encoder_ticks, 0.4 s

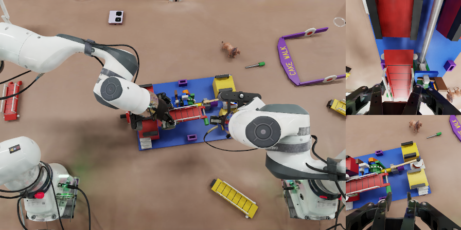R joints 62 -26 9 -158 -29 139 96, 194 -166 219, 41 3 -91, -4 -100 -5, 36. L joints 27 67 -84 -140 101 136 138, 238 14 140, 9 -52 -85, 99 17 0, 52. Camera -94 15 1027, 35 1 -94, 1 -100 -1
2754,1755,2146,252,1715,3633,3136,36,2354,2815,1092,454,3196,3594,3621,52

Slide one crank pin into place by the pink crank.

2774,1716,2176,236,1681,3598,3102,36,2333,2821,1115,459,3216,3606,3624,12
